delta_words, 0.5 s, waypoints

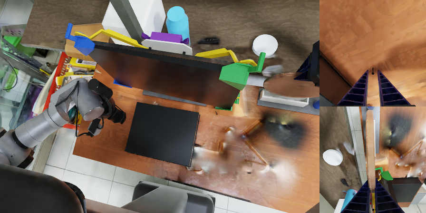R 268 625 234, -17 98 4, -23 0 -97, 11. L -333 842 198, -1 100 0, -77 -1 64, 21. Camera 854, -19 95 25, 98 20 0

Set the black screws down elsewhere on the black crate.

R right 0 close 11 L right 0 tipaway 0 close 21
